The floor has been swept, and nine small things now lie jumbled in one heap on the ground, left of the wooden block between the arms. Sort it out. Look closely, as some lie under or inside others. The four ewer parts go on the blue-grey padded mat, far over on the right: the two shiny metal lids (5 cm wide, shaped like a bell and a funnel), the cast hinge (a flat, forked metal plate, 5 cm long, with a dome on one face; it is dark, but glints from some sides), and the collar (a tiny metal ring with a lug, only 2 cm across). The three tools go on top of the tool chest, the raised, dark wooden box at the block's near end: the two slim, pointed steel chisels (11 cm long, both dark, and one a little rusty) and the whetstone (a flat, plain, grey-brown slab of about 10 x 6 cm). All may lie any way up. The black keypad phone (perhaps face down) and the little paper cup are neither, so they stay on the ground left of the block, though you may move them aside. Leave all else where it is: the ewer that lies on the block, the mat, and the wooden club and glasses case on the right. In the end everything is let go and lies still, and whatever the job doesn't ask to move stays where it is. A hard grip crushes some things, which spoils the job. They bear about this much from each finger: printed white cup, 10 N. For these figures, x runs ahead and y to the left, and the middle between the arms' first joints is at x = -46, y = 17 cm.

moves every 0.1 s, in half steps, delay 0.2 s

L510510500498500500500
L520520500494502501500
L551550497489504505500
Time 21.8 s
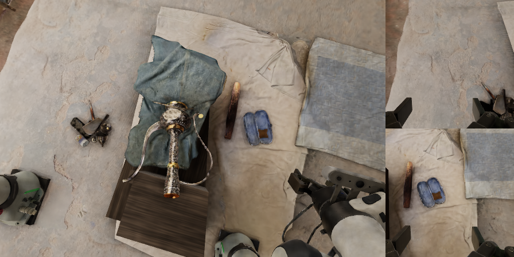C580 R583666249513589544596499474087e525617110 L328665319515588546596498472088e302618170

L579574497481504506500
L614604497473506508500
L637624498469506509500
L649638500465508510500
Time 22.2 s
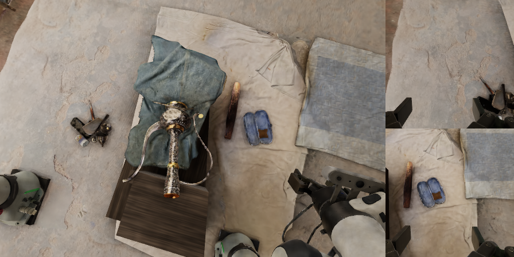C580 R583666249513589544596499474087e525617110 L335674318513591539595500470088e302613175

L654646501463508510500
L654646503461508511460
L657642504459508511460
L659640506460506513460
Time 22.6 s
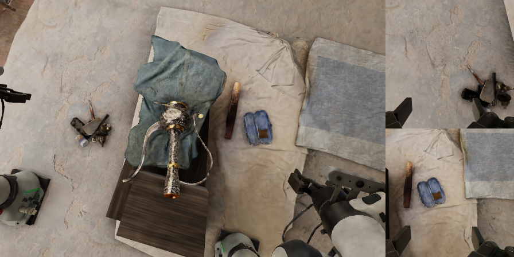C580 R583666249513589544596499474087e525617110 L355695316508597523594501465088e306599194

L661640507460506513460
L663642507462506513470
L663644507462506513482
L649634508466506512495
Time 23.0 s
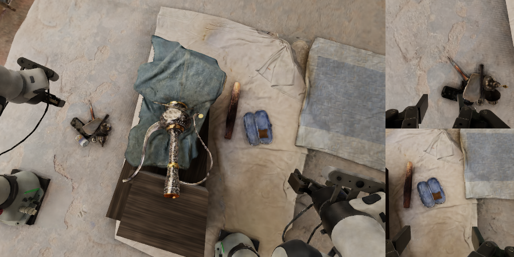C580 R583666249513589544596499474087e525617110 L376715314501600504592501460034e319591224

L633622510470506513500
L599590511478504511500
L570560511484502510500
L539526510492502508500
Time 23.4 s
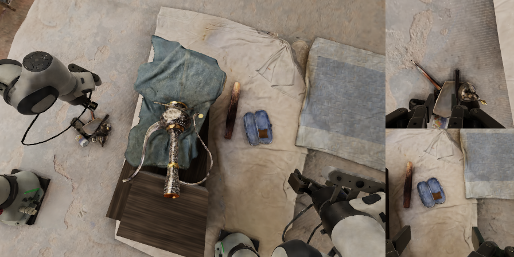C580 R583666249513589544596499474087e525617110 L396735314496599488590499457029e333594252

L518502508497500505500
L505488505
L498484502
L496486499
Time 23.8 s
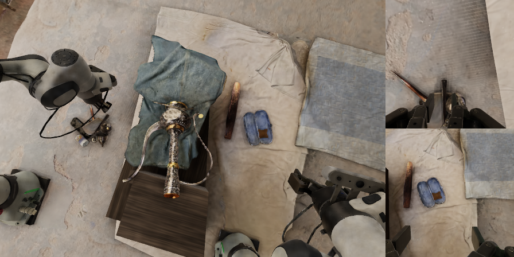C580 R583666249513589544596499474087e525617110 L401740315494598483590498456029e339598262

L496488499
L496488499
L498488498
L498490498
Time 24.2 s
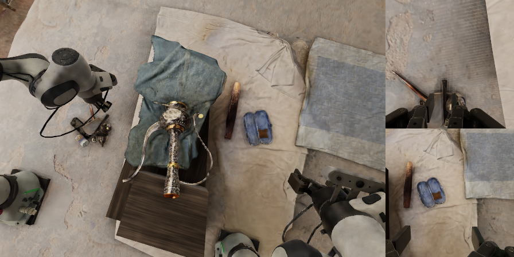C580 R583666249513589544596499474087e525617110 L401739315493598483590499457029e339598262

L498492498
L496496499
L496500499
L497502497
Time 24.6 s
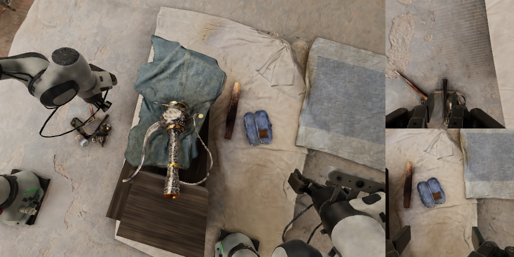C580 R583666249513589544596499474087e525617110 L401738315493598484590500457029e339598261

L497504497
L497504497
L498504498
hold
hold
